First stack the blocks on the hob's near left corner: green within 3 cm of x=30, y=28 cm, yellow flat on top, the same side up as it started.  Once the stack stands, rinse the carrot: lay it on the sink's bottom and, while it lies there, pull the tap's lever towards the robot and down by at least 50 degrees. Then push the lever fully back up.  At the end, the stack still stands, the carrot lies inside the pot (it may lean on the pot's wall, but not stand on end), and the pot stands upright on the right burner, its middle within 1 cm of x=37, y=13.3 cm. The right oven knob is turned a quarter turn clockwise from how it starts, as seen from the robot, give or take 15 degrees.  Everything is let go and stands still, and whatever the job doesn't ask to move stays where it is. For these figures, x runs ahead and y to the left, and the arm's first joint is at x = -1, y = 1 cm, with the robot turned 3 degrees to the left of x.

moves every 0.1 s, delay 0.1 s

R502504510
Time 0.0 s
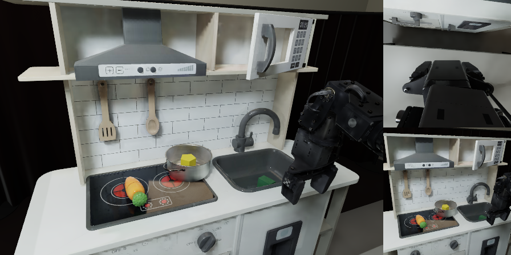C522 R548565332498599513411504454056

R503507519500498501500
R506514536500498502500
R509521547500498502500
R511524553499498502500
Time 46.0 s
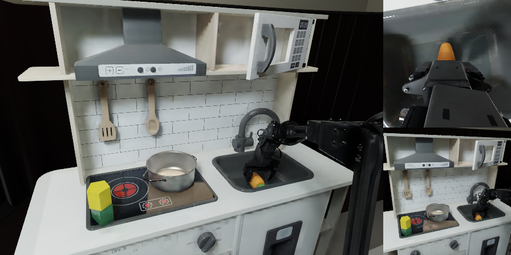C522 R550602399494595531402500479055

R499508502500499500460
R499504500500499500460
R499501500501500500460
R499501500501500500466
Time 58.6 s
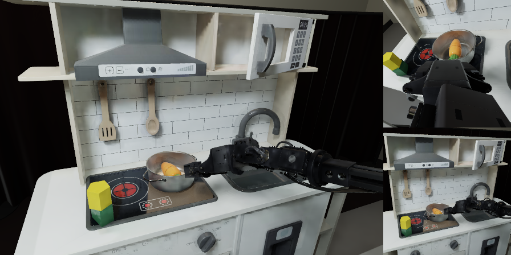C522 R506572357436546561424475440051

R522526456520506511505
R516533462516503498500
R507539469509499486500
R500534480507499478500
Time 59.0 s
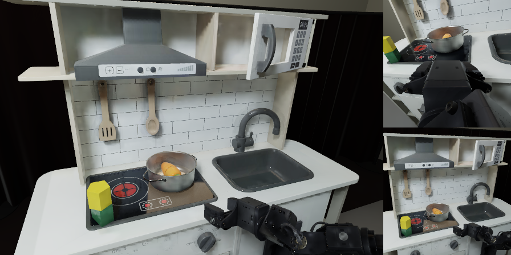C522 R516584344443524578418487444055

R496532486507499472500
R496528492508501471500
R497526495508501470500
R498521497510502471500
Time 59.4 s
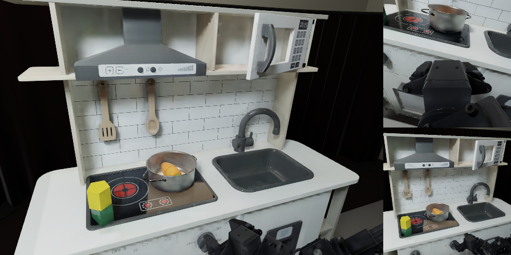C522 R517595340456533584418523448055

R499518498511504471500
R497516498512504472500
R496516498513503473500
R497515499513504475500
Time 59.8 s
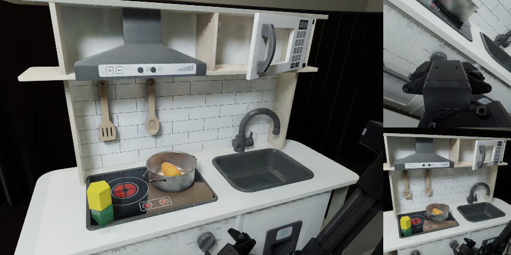C522 R518602340475532591432562460055

R498514499512504477500
R498511501510505482500
R497508502509506486500
R496506506506505492500
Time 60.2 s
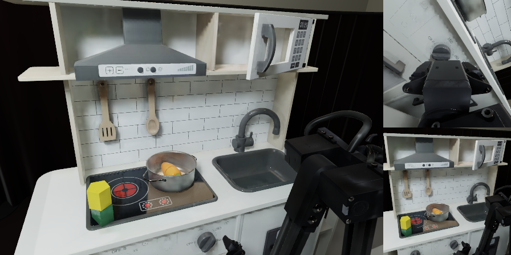C522 R518607340488522597451584475055

R495505509503504496500
R497502507502503499500
R499500504
R499499502
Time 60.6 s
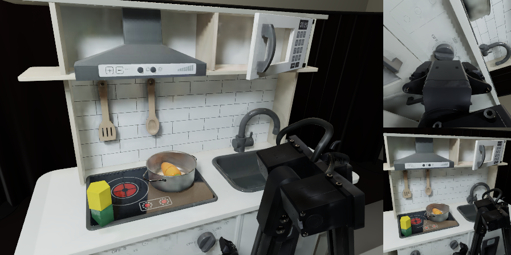C522 R517608342493519598456588480055

R498499502
R498499502
R498499502
hold
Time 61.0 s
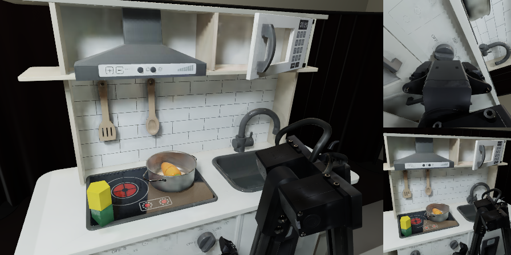C522 R517608342494518598456588481055

hold
hold
hold
R496501508
R492502517
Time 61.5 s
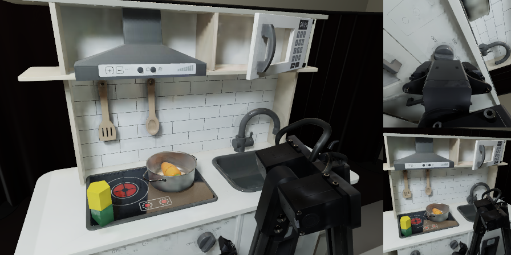C522 R516608343493518598455587481055

R495503519
R497504517499503499500
R499503509499502499460
R501503503499502500460
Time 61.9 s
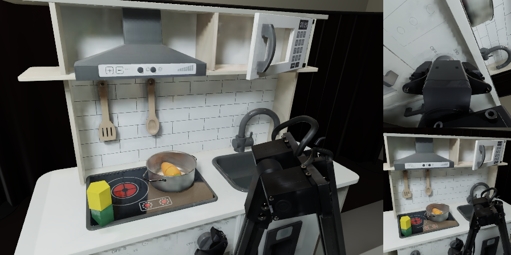C522 R513609349493517598454587482048

R502502500499501499460
R502500501500501499462
R502500501500501500462
R502500500500500500462
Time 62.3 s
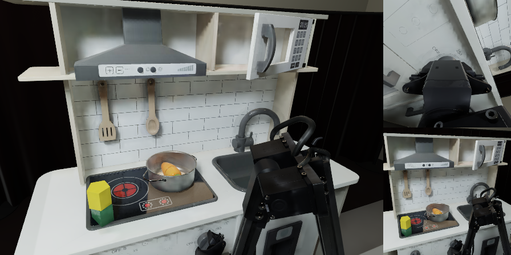C522 R512609349493518598455587481039

hold
R502500501
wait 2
R501501500497501507490
R501501500494501514490
R500501500491500522490
R499502500489500526490
R499501500488500527490
R499501500488500527490
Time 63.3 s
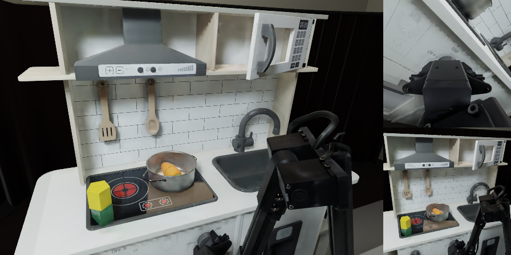C522 R512609349487526596431567473039

R499501500488500526490
R499501500489500525490
R499501500489500525490
R499501500489500524490
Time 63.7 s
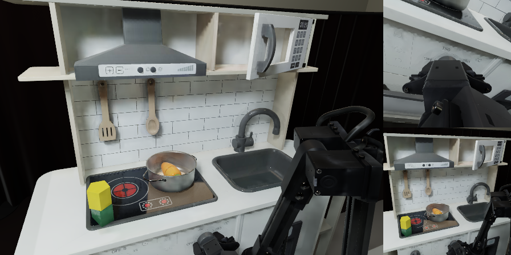C522 R512609349475533591412531465039

R499501499489500524490
R499501499489499524490
R499502499488499524490
R499502499488499523490
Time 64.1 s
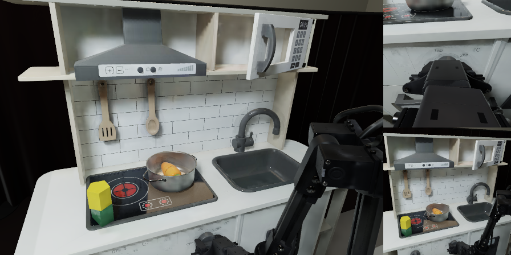C522 R512609349462535586407491463039

R499502499490499521490
R499502499491499520490
R499503498493499514490
R499502499495499509490
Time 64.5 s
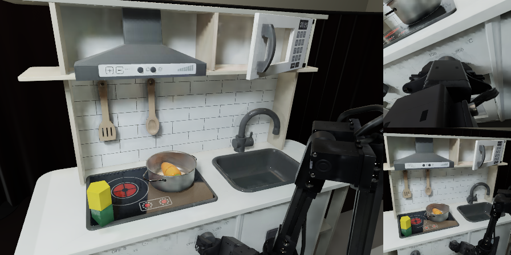C522 R512609349452532581416457467039

R498502498497499504490
R498502498
R498502498
R498502497
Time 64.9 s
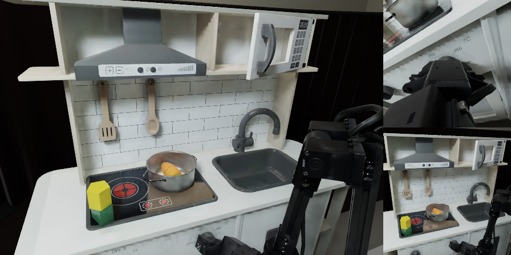C522 R512609349450532580419452468039

R498502498
R497502498
R499502498
R499501499
hold
R500501500499500500518
R499501500499500500518
R499501499500499500515
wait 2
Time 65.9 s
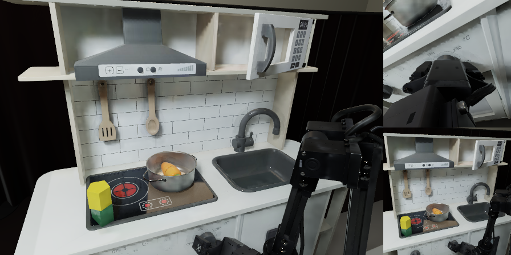C522 R512610349450533580418452468055

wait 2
R503499492502500495500
R507499484504500489500
R506500479507498483500
R505500478508497478500
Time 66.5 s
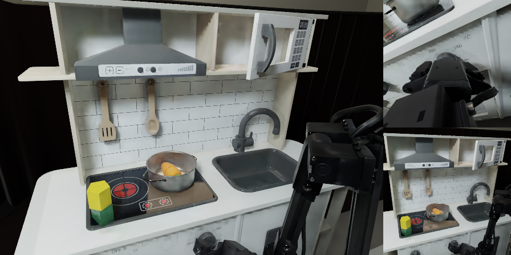C522 R514610346455533583413462468055

R503501480507496479500
R501500483506495483500
R501500488504497487500
R500500491503498492500
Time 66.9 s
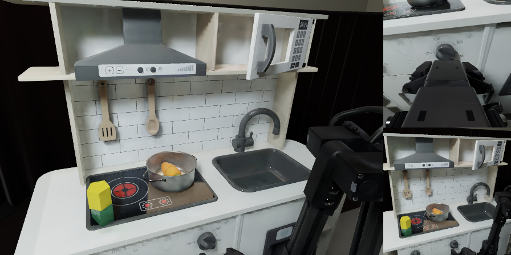C522 R517610341464536586407493464055

R499500495501498496500
R499500498
hold
hold
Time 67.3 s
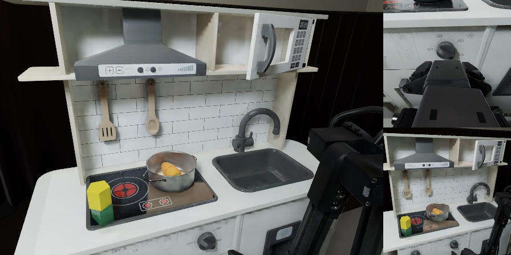C522 R517610339465537586407499463055

hold
hold
hold
hold
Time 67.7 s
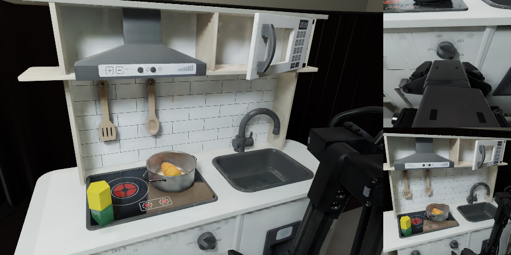C522 R517610339465536586407499463055

hold
hold
hold
hold
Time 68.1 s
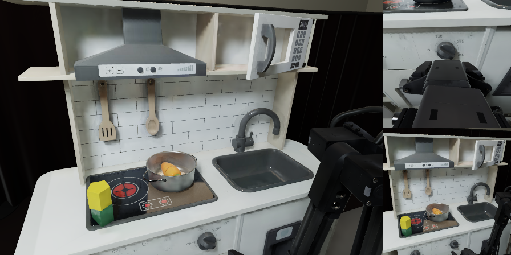C522 R517610339465536586407499463055

hold
hold
hold
hold
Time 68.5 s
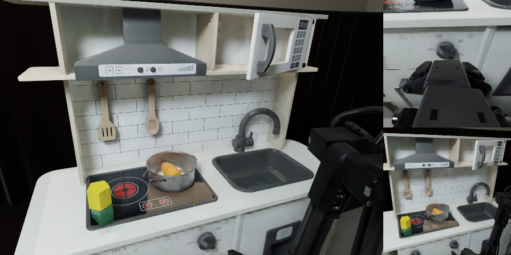C522 R517610339465537586407499463055

done
